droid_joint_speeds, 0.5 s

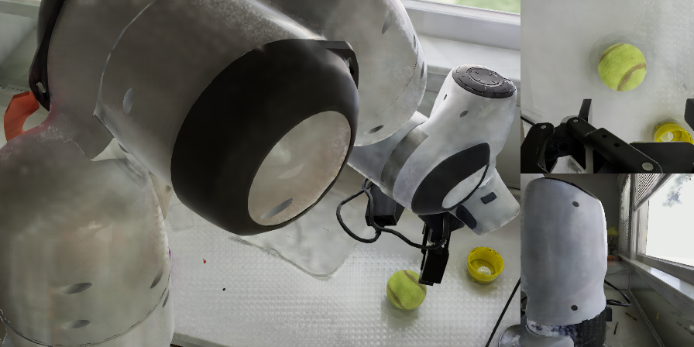R joints -39 5 -8 -140 0 146 55, 337 -360 117, 0 -3 -100, 98 -18 0, 87. Camera -192 -139 873, 67 4 -74, 6 -100 0

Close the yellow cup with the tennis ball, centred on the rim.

[-0.02, 0.00, 0.02, 0.00, 0.00, -0.01, 0.00, 0.00]
